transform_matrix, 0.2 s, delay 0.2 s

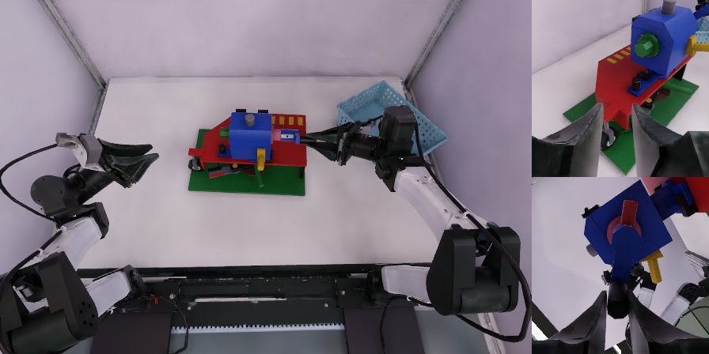R 323 -137 243, 48 84 -26, -51 3 -86, 18. L 291 248 249, 62 -77 14, -78 -63 0, 24. Camera -89 -10 837, 47 -2 -88, -2 -100 1
right matrix: 0.713 -0.510 0.481 0.323 -0.545 0.027 0.838 -0.137 -0.440 -0.859 -0.259 0.243; gripper: 0.018
left matrix: -0.087 -0.778 0.622 0.291 0.107 -0.628 -0.771 0.248 0.990 -0.001 0.138 0.249; gripper: 0.024

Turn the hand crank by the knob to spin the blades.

right matrix: 0.720 -0.500 0.482 0.352 -0.544 0.025 0.839 -0.137 -0.432 -0.866 -0.254 0.259; gripper: 0.000
left gripper: 0.023
